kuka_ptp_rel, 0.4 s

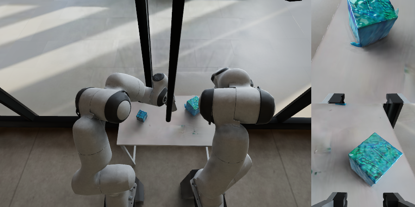R joints 30 17 -50 -137 57 128 -93, 458 -350 159, 10 46 -88, 97 -25 -2, 38. L joints 1 31 -34 -124 0 158 97, 491 -96 140, -1 -32 -95, -98 -17 7, 42. Camera -102 21 1132, 51 0 -86, -5 -100 -3

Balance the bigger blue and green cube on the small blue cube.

R: PTP_REL {A1 -1.11, A2 2.76, A3 2.70, A4 1.27, A5 3.25, A6 0.57, A7 -0.45}
R: GRIP(40.2)
L: PTP_REL {A1 -1.38, A2 10.13, A3 -4.11, A4 11.76, A5 3.63, A6 -4.99, A7 11.99}
L: GRIP(40.5)
